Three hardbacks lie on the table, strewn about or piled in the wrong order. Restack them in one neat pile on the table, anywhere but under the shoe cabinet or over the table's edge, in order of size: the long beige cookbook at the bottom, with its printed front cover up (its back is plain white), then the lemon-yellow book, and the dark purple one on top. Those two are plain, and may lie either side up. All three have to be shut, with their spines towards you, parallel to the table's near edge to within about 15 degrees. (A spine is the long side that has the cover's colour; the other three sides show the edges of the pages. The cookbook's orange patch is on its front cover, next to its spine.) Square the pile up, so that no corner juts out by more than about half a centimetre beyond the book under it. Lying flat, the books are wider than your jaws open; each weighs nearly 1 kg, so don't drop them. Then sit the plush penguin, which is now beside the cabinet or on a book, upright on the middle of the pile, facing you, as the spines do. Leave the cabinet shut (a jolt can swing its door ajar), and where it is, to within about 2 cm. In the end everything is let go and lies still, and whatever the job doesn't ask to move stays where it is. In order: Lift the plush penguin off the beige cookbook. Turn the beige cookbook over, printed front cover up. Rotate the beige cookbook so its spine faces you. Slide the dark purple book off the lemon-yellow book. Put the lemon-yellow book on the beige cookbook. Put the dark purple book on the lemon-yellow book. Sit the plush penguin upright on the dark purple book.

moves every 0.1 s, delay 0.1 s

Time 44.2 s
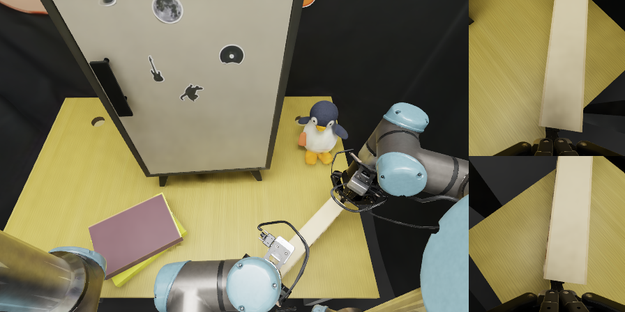C558 R573686329484597481423500564000 L518685282516597519577500436000

R499501498 L506498500
R499501498 L506499499
R499501498499498500500 L506499499
R499501498 L505499500
R499501498 L505498501
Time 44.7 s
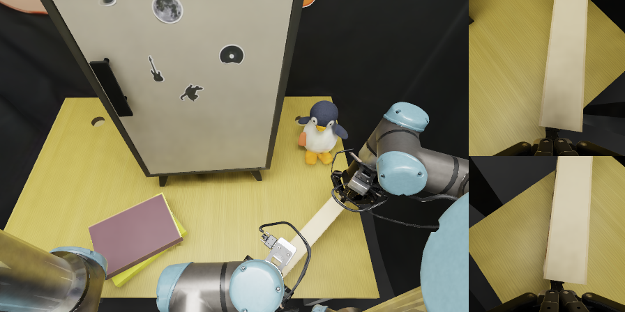C558 R573686329484597481423500563000 L519685281516597520577500437000

R499501498 L504498501
R498501498 L503498501
R498501498 L503498501
R498501498 L502498501
R498501498 L502498502
R498501498 L502498502
R498501498 L502498502
R498501498 L502500501
R498502499 L502501501
R499503499 L502502501
R499504500 L501503501
R499504500 L500504501
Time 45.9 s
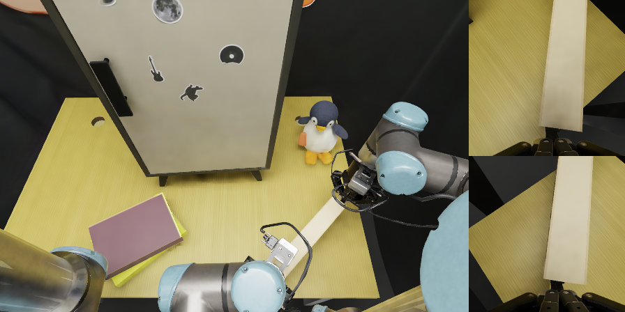C558 R573686329484597481422500563000 L519686281516597520578500437000

R499505500 L500505501
R500506500 L499506500
R501507501 L499507499
R501510501 L498511499
R501513501 L498514498
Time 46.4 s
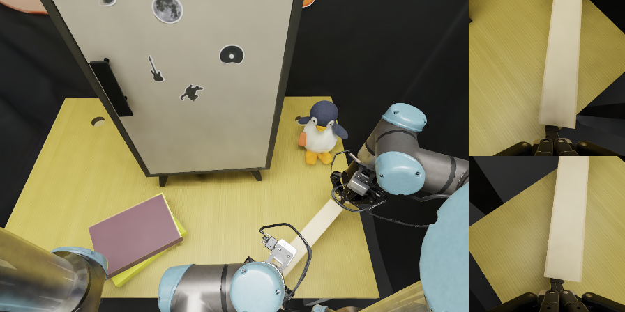C558 R573687329484597480422500562000 L520687281517597520578500437000

R501515501 L497516499
R501517500 L498517499
R500514499 L499514500
R499510498 L500511501
R498507497 L501507502
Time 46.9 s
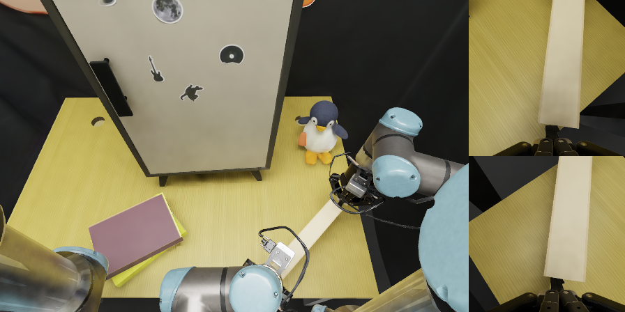C558 R574691330484597480422500562000 L519691280517597520578500437000

R497504497 L501504502
R497503497 L501502503
R497502497 L502500502
R493502501 L498500506
R489501505 L493500510
